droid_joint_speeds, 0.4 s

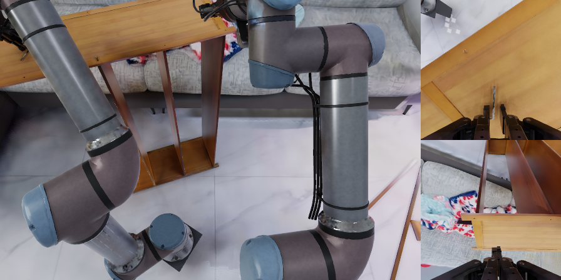R joints 129 -69 30 -100 -79 -9, 441 357 1067, 45 62 -65, -81 59 0, 0. L joints 157 -80 37 -61 -104 45, 143 753 988, 32 12 -94, -35 94 0, 17. Camera -77 60 1479, 43 24 -87, 53 -85 2

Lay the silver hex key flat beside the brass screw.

[0.00, 0.00, 0.00, 0.00, 0.00, 0.00, 1.00, 0.00, -0.02, 0.04, -0.03, 0.00, 0.00, 0.80]
